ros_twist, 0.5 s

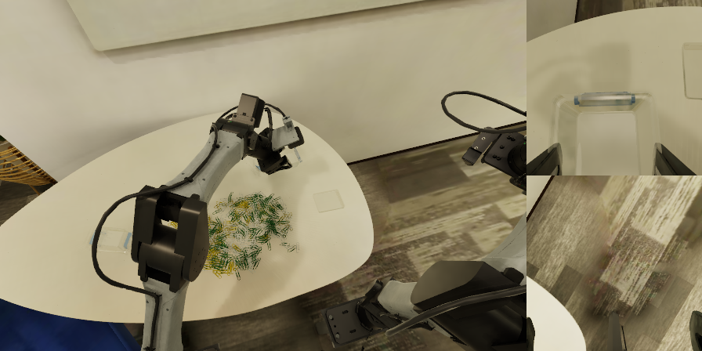R 151 -466 294, 23 -37 -90, -84 -54 0, 98. L 420 -148 113, 10 -68 -72, -99 -3 -10, 57. Camera 12 27 701, 52 -14 -84, -27 -96 0

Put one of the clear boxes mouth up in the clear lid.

right_twist: {linear: {x: 0.000, y: 0.000, z: 0.000}, angular: {x: 0.00, y: 0.00, z: 0.00}}
right_gripper: {position: 0.098}
left_twist: {linear: {x: -0.010, y: -0.010, z: -0.026}, angular: {x: 0.03, y: 0.04, z: -0.01}}
left_gripper: {position: 0.051}
